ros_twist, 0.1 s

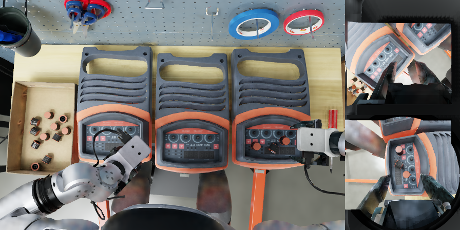R 168 -286 125, 0 53 -85, 100 -4 -2, 69. L 122 114 129, 29 -20 -94, -71 -70 -7, 41. Camera 153 0 855, 10 2 -99, 3 -100 -2

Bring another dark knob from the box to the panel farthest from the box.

right_twist: {linear: {x: -0.010, y: -0.006, z: 0.005}, angular: {x: -0.01, y: -0.01, z: -0.28}}
right_gripper: {position: 0.070}
left_twist: {linear: {x: -0.017, y: 0.158, z: -0.003}, angular: {x: 0.10, y: 0.15, z: 0.21}}
left_gripper: {position: 0.042}
